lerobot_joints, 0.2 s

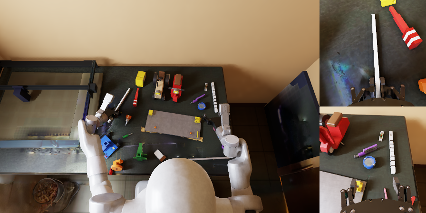R joints -8 19 -1 -126 29 60 -12, 467 -230 148, 81 10 -57, 12 -99 0, 71. L joints -18 18 -9 -72 19 35 -53, 557 324 14, 63 -31 -71, -44 -90 0, 12. Camera 36 52 1191, 42 0 -91, 0 -100 0
{"right_j1.pos": -7.8, "right_j2.pos": 19.1, "right_j3.pos": -0.6, "right_j4.pos": -125.7, "right_j5.pos": 28.9, "right_j6.pos": 60.4, "right_j7.pos": -11.5, "right_grip.pos": 100, "left_j1.pos": -17.9, "left_j2.pos": 18.2, "left_j3.pos": -9.1, "left_j4.pos": -71.9, "left_j5.pos": 19.5, "left_j6.pos": 34.9, "left_j7.pos": -52.9, "left_grip.pos": 18}

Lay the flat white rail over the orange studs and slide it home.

{"right_j1.pos": -7.8, "right_j2.pos": 19.1, "right_j3.pos": -0.6, "right_j4.pos": -125.7, "right_j5.pos": 28.9, "right_j6.pos": 60.4, "right_j7.pos": -11.5, "right_grip.pos": 100, "left_j1.pos": -18.0, "left_j2.pos": 18.2, "left_j3.pos": -9.0, "left_j4.pos": -71.6, "left_j5.pos": 19.5, "left_j6.pos": 34.6, "left_j7.pos": -52.9, "left_grip.pos": 0}
